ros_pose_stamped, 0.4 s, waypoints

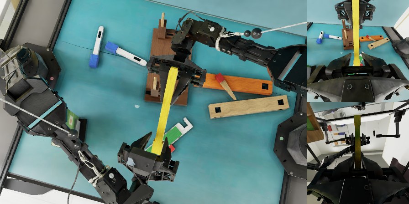R -19 -7 237, -100 6 -4, -6 -100 8, 19. L -112 -7 178, 88 -11 -45, -8 -99 10, 37. Camera -206 -21 979, 23 6 -97, 26 -97 0
right_pose: {position: {x: -0.0187, y: -0.0075, z: 0.2365}, orientation: {x: 0.718, y: -0.048, z: -0.695, w: 0.006}}
right_gripper: {position: 0.0187}
left_pose: {position: {x: -0.1122, y: -0.0068, z: 0.1783}, orientation: {x: 0.853, y: -0.008, z: 0.519, w: 0.060}}
left_gripper: {position: 0.0374}

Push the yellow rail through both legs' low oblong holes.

right_gripper: {position: 0.0000}
left_pose: {position: {x: -0.0866, y: -0.0098, z: 0.1674}, orientation: {x: 0.853, y: -0.002, z: 0.519, w: 0.056}}
left_gripper: {position: 0.0383}
